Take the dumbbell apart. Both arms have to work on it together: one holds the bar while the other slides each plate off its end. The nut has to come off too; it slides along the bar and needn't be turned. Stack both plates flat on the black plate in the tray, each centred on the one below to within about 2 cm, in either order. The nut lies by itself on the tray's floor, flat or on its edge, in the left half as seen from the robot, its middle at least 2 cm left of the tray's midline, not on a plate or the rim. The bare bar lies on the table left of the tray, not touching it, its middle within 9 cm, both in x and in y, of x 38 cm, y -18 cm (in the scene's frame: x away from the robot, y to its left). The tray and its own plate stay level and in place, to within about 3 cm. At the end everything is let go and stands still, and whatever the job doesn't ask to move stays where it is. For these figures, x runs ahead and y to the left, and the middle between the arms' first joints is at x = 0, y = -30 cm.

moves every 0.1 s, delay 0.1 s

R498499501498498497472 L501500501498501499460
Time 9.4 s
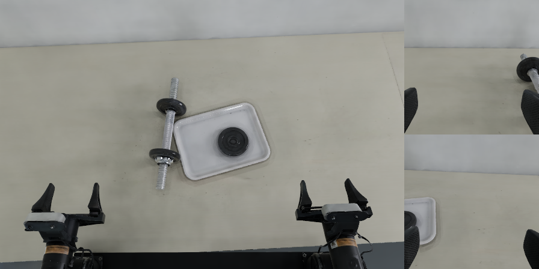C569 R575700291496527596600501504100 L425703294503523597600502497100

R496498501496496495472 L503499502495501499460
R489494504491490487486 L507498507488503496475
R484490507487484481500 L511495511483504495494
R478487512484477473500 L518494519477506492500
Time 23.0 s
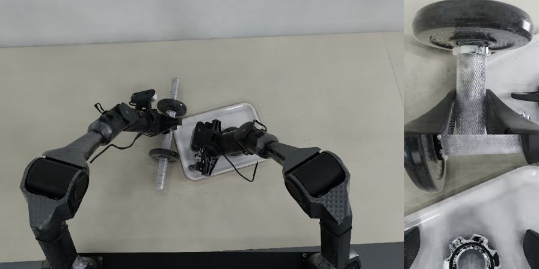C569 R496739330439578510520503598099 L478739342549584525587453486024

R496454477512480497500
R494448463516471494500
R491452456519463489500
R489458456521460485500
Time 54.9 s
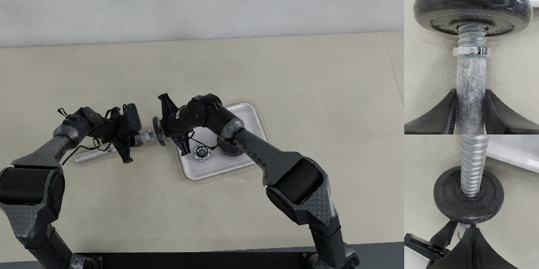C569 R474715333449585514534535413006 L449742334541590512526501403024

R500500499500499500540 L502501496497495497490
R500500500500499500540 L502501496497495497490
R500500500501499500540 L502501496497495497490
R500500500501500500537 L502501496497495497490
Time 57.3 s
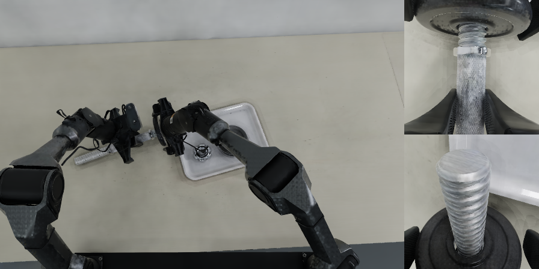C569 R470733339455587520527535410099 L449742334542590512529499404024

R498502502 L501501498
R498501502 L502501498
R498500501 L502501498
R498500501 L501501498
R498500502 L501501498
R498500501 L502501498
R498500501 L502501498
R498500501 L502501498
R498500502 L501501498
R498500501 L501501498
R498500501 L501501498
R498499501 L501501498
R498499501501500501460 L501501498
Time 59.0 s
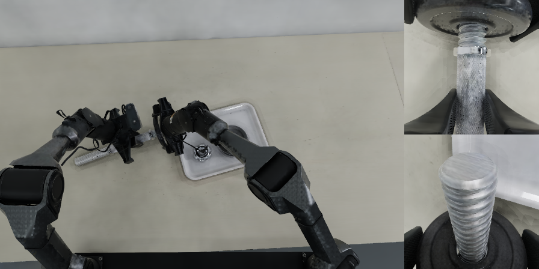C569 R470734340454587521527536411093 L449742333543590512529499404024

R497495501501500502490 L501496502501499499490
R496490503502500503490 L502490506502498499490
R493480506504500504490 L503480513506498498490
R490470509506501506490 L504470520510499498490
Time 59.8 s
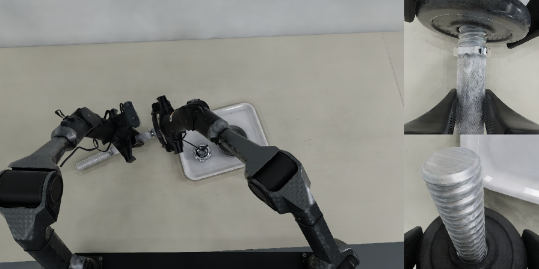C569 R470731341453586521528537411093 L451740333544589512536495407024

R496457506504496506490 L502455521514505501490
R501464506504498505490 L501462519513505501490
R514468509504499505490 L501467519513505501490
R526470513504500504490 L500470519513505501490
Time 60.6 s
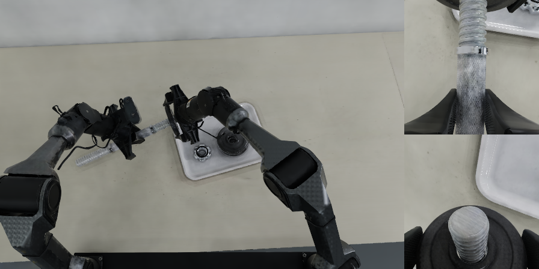C569 R480724344451585518532537413093 L452734333546588512535495406024

R539473518504501503490 L497472522514504502490
R535474515504501503490 L497472522514504502490
R526476508506500502490 L497472522514504502490
R517476503508499501490 L497472522514504502490
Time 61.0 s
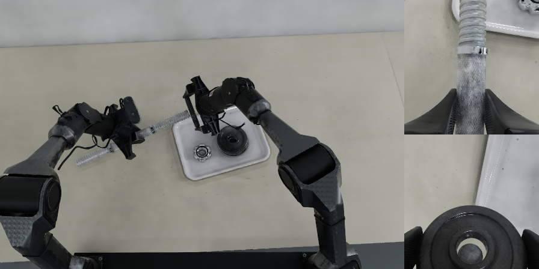C569 R496723350451585518532537413093 L452734333546588512535495406024

R512475500517494496490 L498473522513502502490
R511474500527489492490 L499473523513500502490
R512473502536482487490 L500478522511495502490
R511473503541477483490 L501483520509491502490
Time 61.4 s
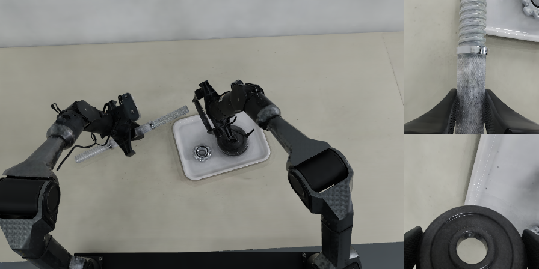C569 R503723347457587524543544421093 L452732336545588516537498407024

R511472504543473482490 L504486521507486502490
R510471505544472482490 L507486522507482502490
R510471505544470482490 L508486524506478502490
R509470505544470482490 L508485526507476502490
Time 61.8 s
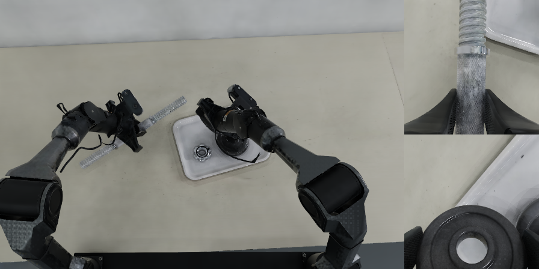C569 R509724344464583543574554459093 L454732338540589522554497416024

R509469504544469482490 L509485528507475502490
R508468504544468483490 L510484529507474502490
R507467503543467483490 L510484530508476501490
R506466502543467484490 L510482531509478501490
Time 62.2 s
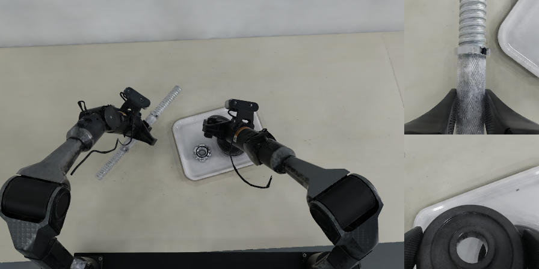C569 R516725341462572558591540509093 L457734340529592528577495437024

R508466502541470487490 L509482530510484501490
R508466502539472489490 L509482530511489501490
R504470503532478493490 L508486528512495500490
R500473504526483496490 L507489526513500500490
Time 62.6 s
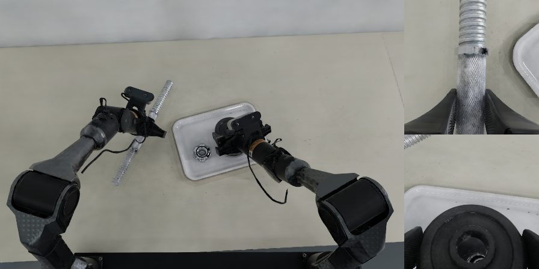C569 R523725339453560565586514549093 L459736342520593530590495457024

R496481506519490501490 L506496522512504501490
R494490508513495503490 L505502518510505502490
R494499507509498504490 L503505512507506503490
R496504507507499504490 L501506507506506503490
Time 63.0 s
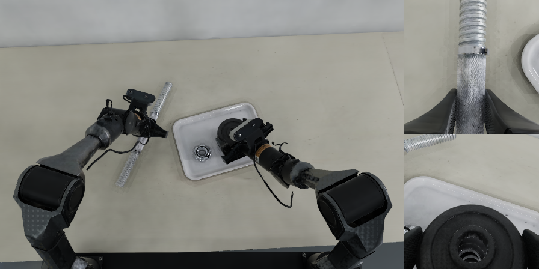C569 R524728338448555565579503561093 L460742342518594529592495460024

R497503506506500504490 L501504505505506503490
R497499505506500504490 L501503506505507503490
R499496504505500504490 L501502507505507503490
R500499501502500502490 L499506503503507504490
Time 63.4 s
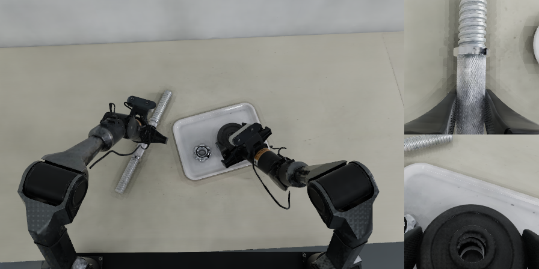C569 R524733337448555565579503561093 L458746339517595525592494460024

R501500500 L500505503503507503490
R502502499500501501490 L500505503503507503490
R502501499 L499505503503507503490
R501501499 L500505503503506503490
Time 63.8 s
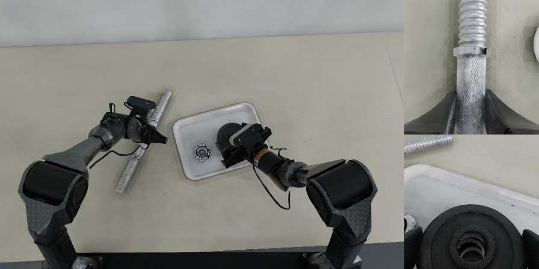C569 R524733337447554565579503562093 L458747339517595525592494460024

L500505503503506503490
L500505503503506503490
R501501499 L500505503503507503490
R501501499 L500505503503507503490
L499505503503507503490
L499505503503506503490
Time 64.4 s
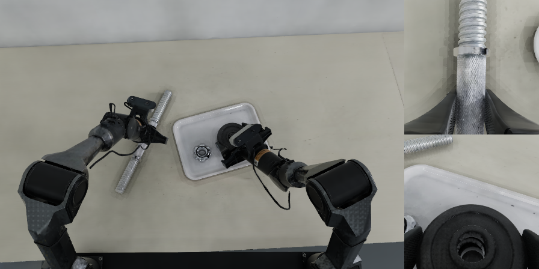C569 R524733337447554566579503561093 L458747339517595525592494460024

L500505503503506503490
L500505503503506503490
L500505503503507503490
L500505503503507503490
L500505503503506503490
R501501500499500500514 L500505503503506503540
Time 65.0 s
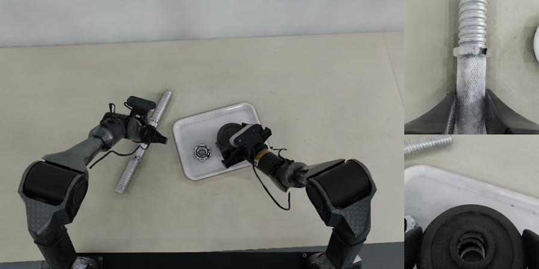C569 R524733337447553566579503561093 L458747339517595525592494460024

R501501500499500500507 L500505503503506503540
R503496498500500499506 L500504503503507503540
R503490496 L499505501502507504523
R506479492 L499500501502507504508
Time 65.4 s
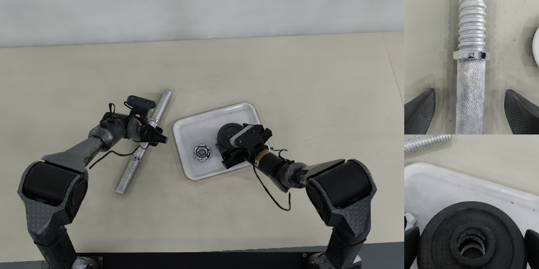C569 R524734336447554565579503561099 L459746339517595526592495460069

R508468490 L499495501501506504500
R512464485 L499484500501506504500
R514465480502499501500 L498475499500507504500
R518467475 L498468498500507504500
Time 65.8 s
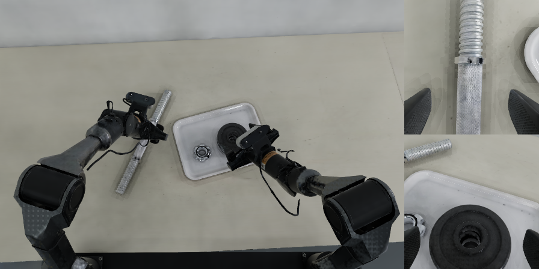C569 R528725332448554566580503560099 L459741340518594528592494461074

R520468471502499501500 L497465498500507505500
R519471472 L496471498500506505500
R518474474502498500500 L496479498500506505500
R513480482 L495491498500506505500
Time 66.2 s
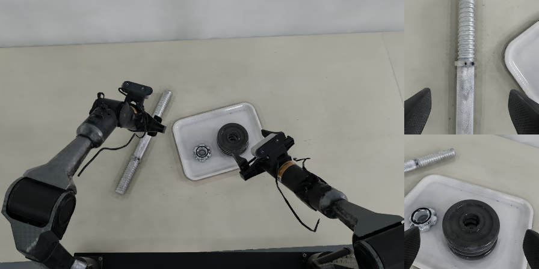C569 R535715323447552567580504560099 L460727340519594528591494460074

R509485487502499500500 L495500499500506506500
R504491494 L495505500500506506500
R503494498 L496508501500505505500
R502496501 L496508501501505505500
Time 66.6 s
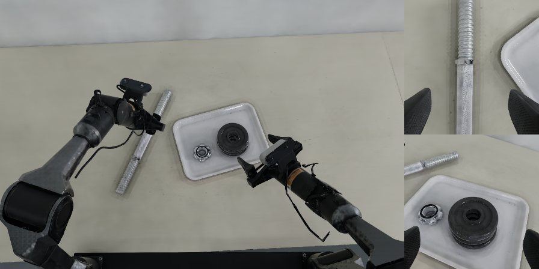C569 R537711319446551567579505561099 L459723340519594527591494459074

R501496501 L496509501501505505500
R501496501 L496509501501506505500
R501496501 L497509501501506505500
R500496501 L497509501501506505500
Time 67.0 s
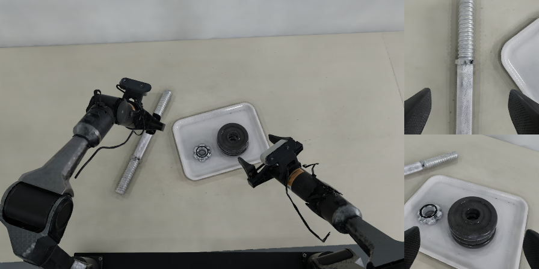C569 R538711319446551567580505560099 L459723340519594527591494460074

R500496501 L496509501501506505500
R500496502 L496509501501506505500
R500496501 L497509501501506505500
R500496501 L496509501501506505500
R500495501 L496509501501506505500
R500496501 L496509501501506505500
R500496501 L496509501501506505500
R500496501 L496509501501506505500
R500496501 L497509501501505505500
R500496501 L498508500500503503500
R500496501 L500507500
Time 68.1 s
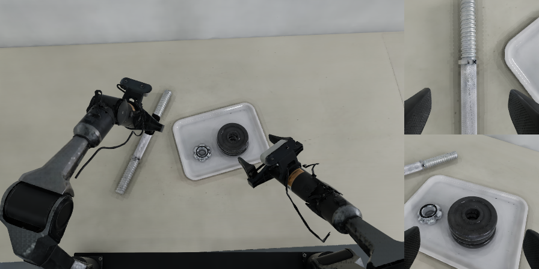C569 R538711319446551567580505560099 L458723340517595528590497457074

R500496501 L500506500
R500496501 L500505499
R500496501 L500505500
R500497502 L500504500
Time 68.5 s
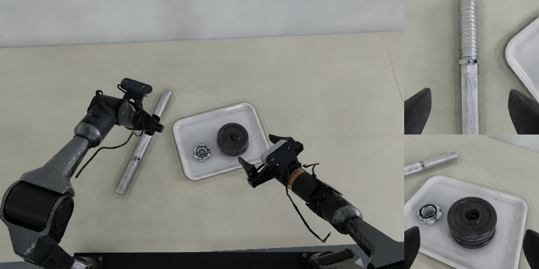C569 R538711319446550567580505560099 L458724340516595528590497456074

R500498502 L500504500
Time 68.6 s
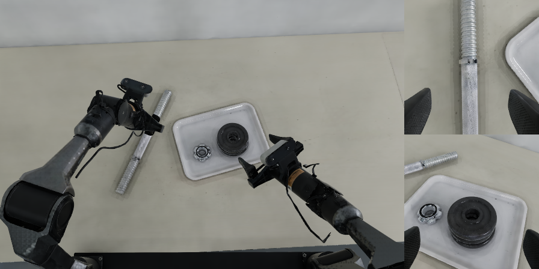C569 R538711319446551567579504561099 L458724340516595528590497456074

done
